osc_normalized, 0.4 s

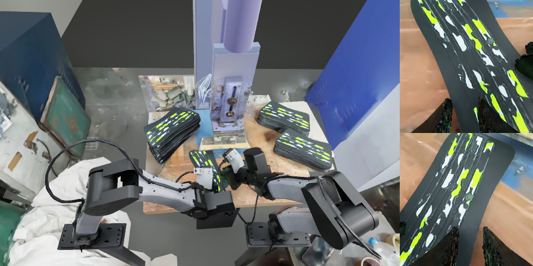R 222 -141 16, 44 61 -66, 71 -69 -16, 25. L 175 -70 15, 73 -8 -68, -4 -100 8, 26. Camera -176 -43 853, 57 -1 -82, -1 -100 0

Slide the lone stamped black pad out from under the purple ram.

[-0.018, -0.037, 0.002, 0.007, 0.007, 0.210, 0.49, -0.054, -0.079, 0.000, 0.013, -0.005, 0.200, 0.47]
